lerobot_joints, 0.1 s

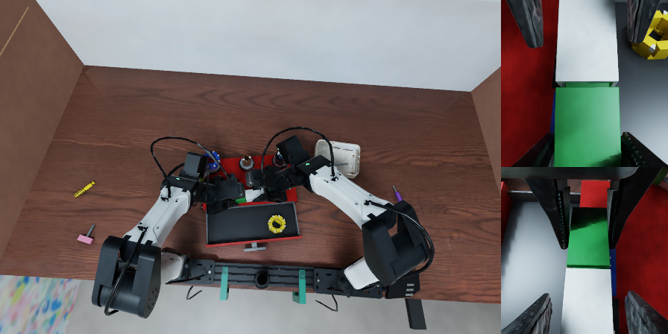R joints 34 97 61 -34 -43 -61, 234 44 126, -16 71 -68, 98 21 -1, 46. L joints -10 75 36 -33 42 64, 221 105 97, 12 -68 -72, -98 -19 2, 30. Camera -15 52 931, 38 1 -92, 7 -100 1
{"right_j1.pos": 33.8, "right_j2.pos": 97.0, "right_j3.pos": 61.2, "right_j4.pos": -33.9, "right_j5.pos": -43.5, "right_j6.pos": -61.4, "right_grip.pos": 47, "left_j1.pos": -10.4, "left_j2.pos": 75.3, "left_j3.pos": 35.8, "left_j4.pos": -33.5, "left_j5.pos": 41.6, "left_j6.pos": 63.7, "left_grip.pos": 31}

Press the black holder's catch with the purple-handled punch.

{"right_j1.pos": 27.2, "right_j2.pos": 93.3, "right_j3.pos": 64.4, "right_j4.pos": -43.6, "right_j5.pos": -43.3, "right_j6.pos": -70.2, "right_grip.pos": 47, "left_j1.pos": -10.5, "left_j2.pos": 75.1, "left_j3.pos": 35.8, "left_j4.pos": -34.0, "left_j5.pos": 40.1, "left_j6.pos": 63.4, "left_grip.pos": 0}
